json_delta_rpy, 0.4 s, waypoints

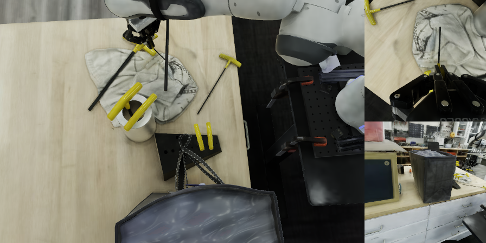R 637 -236 111, -19 31 -93, 83 56 2, 7. Camera 600 324 1131, -3 -28 -96, -99 11 0

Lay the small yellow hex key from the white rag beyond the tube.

{"arm": {"position": {"x": 34.7, "y": 94.5, "z": 116.0}, "rotation": {"roll": -1.5, "pitch": 0.7, "yaw": -13.6}, "grip": 0.00}}
